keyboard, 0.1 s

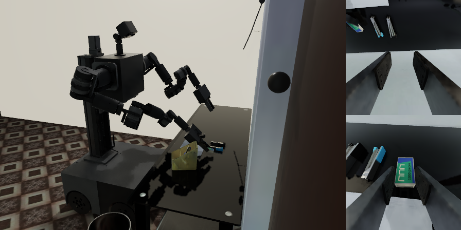R 208 732 1420, 71 68 -15, -21 0 -98, 30. L 254 545 1623, 53 82 -20, 36 0 93, 34. Camera 775, 0 34 94, 100 0 0

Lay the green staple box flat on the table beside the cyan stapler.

R> d1 f4 s1 x2 L> x1
